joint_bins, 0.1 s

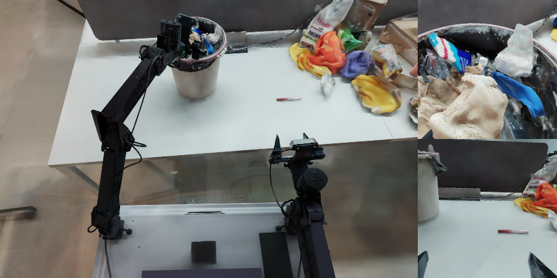R joints -2 1 0 3 -4 1, 249 -296 173, 100 5 0, 5 -100 0, 88. L joints -26 132 137 -31 -1 1, 597 31 270, 81 -37 -46, -41 -91 0, 45. Camera -139 -16 867, 49 -1 -87, -2 -100 0

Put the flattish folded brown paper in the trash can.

128 128 128 128 128 128 255 128 128 128 128 128 128 125
